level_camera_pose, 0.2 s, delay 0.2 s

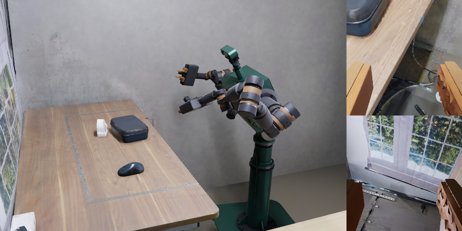R 33 559 2321, -72 -23 -65, -28 96 -2, 32. L 50 610 1743, -58 53 62, 72 -1 69, 27. Base. Camera 807, 0 34 94, 100 0 0
R508640830428477435472596498032 L512653686442553562572499569027 B500500500

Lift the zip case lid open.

R508640830428477435472596498030 L512653686442553562572500569026 B517510491
